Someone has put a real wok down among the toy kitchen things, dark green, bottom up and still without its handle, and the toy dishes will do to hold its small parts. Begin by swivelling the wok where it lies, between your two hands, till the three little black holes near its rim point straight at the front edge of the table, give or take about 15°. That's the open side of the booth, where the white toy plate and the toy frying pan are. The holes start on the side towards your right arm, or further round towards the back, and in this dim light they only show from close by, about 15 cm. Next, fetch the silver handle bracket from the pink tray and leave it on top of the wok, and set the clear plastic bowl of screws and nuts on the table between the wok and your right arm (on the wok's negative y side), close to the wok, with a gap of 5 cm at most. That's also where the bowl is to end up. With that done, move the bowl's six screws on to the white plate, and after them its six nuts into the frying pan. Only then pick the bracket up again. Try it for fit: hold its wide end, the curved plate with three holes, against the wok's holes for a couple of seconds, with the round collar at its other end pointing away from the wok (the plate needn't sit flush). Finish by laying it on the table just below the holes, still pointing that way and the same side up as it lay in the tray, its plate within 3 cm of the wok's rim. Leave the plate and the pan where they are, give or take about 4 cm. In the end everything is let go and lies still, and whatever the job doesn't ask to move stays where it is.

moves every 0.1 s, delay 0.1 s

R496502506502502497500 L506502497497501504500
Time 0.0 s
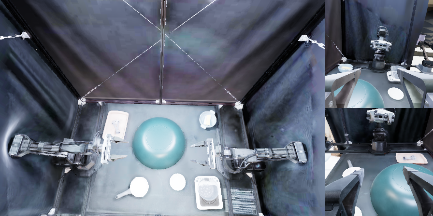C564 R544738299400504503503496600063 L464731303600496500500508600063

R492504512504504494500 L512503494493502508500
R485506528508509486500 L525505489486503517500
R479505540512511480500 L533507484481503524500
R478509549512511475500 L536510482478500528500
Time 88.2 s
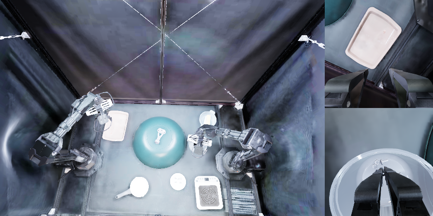C564 R565804320493595468404501526000 L418758363500600502589499546035

R502450517501502501500
R502452516501510498514
R501460513501517496506
R499474507500527492500
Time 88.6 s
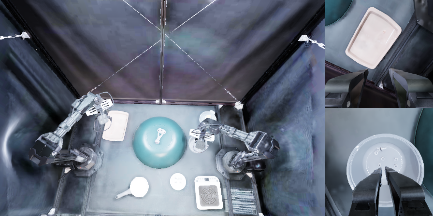C564 R567790325493595469406504533006 L418758363500600502589499546035

R498483504500534490500
R496488503501537490505
R495489501501537490505
R494490500501537490505
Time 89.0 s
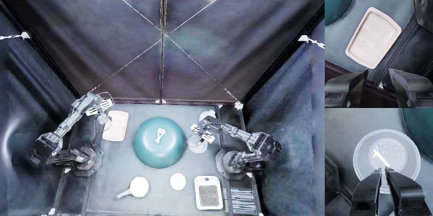C564 R567786326494596471430517570004 L418758363500600502589499546035

R494490499501537490500
R494490499501537490500
R494489499500536490500
R493489500501536490500
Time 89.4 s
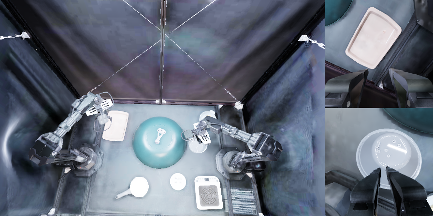C564 R567784326496596473476525594007 L418758363500600502589499546035

R494490500501537490500
R494490500501536490507
R494490500501536490507
R494490500500536489506
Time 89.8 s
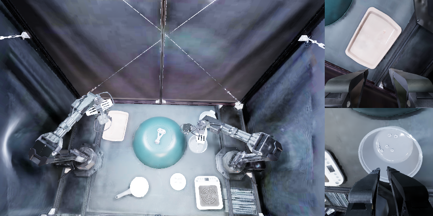C564 R566782325499597474527525593011 L418758363500600502589499546035

R493491499500537489500
R494492499500537489500
R494492499500537489500
R495499500500531491500
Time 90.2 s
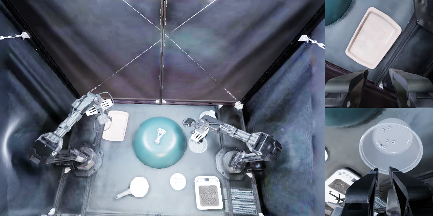C564 R566780325502596473571517568015 L418758363500600502589499546035

R494507500501525493500
R495516501501513497500
R496523499501504499500
R498517499
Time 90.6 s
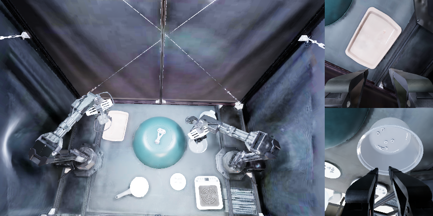C564 R565783325503596473588510546015 L418758363500600502589499546035

R499509498
R498502499
R499501497
R499501498
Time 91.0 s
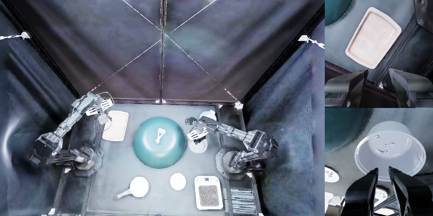C564 R565786325503596473588510546015 L418758363500600502589499546035

R499501498
R498500498
R498500498
R499500498
R499501498
R498500499
hold
R499500498
R499500498
R499500498
R499500498
R499500498
R498500498
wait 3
R499499499501494501500
R500498499502489502500
R501495500505476504500
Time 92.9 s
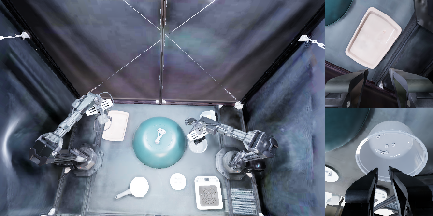C564 R565786325504596474586510549015 L418758363500600502589499546035

R501491501507466505500
R500488501508460507495
R500487502509458507495
R499487503508459508494
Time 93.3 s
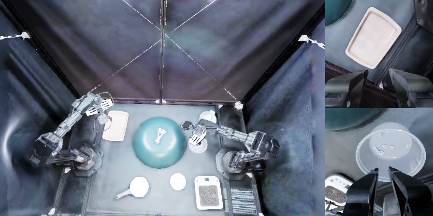C564 R565785324507598482558511581013 L418758363500600502589499546035

R499488502507459509500
R500490502506459509500
R500491501505459509500
R500492500503459509500
